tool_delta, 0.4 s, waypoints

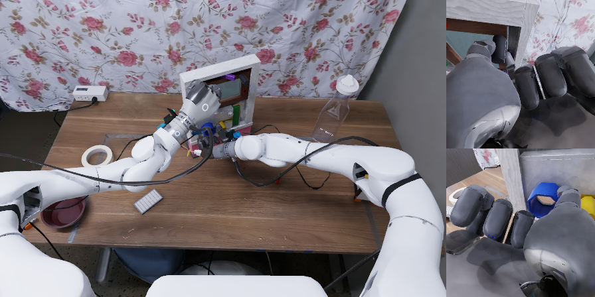R -38 812 678, -41 -2 91, 66 -69 28, 45, tips -43 -141 234, -40 -199 236, -13 -144 135, 8 -147 132, 29 -154 129. L -41 618 672, -16 24 96, 65 -71 29, 16, tips -56 152 223, -58 179 224, -25 147 126, -5 153 128, 13 161 121. Camera 968, 1 81 59, 100 -2 0

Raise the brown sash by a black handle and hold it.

R504496503505495500455t500501500i500500500m500500500 L498499500500500500484t500500500i500500500
